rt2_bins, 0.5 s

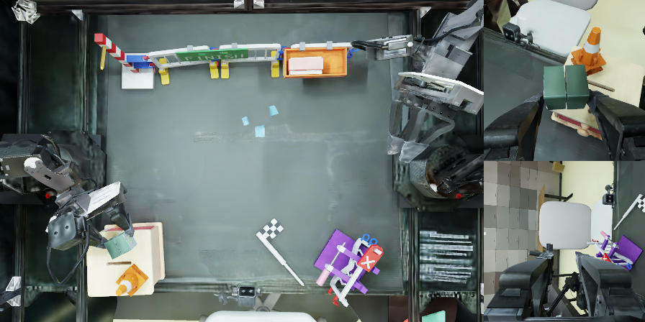R 34 -227 374, -86 41 -30, 34 3 -94, 26. L -138 261 197, -74 -39 -54, -47 88 1, 42. Camera 8 -8 853, 2 3 -100, 0 -100 -3

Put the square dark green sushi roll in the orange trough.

0 128 128 128 128 128 128 152 146 87 143 129 123 150 255
